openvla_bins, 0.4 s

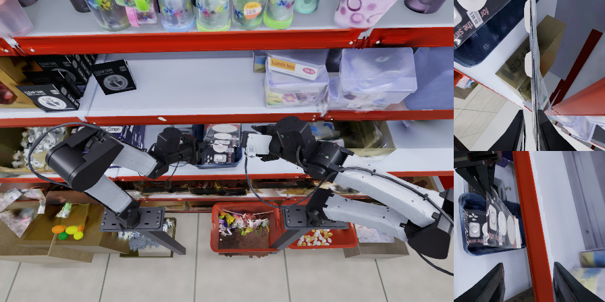R 83 -49 727, -57 -33 76, 12 -94 -32, 44. L -76 -26 900, 70 -26 67, 5 -91 -40, 13. Camera 1024, -2 -49 -87

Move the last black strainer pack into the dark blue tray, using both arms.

137 115 122 132 133 125 113 129 125 151 136 123 116 0
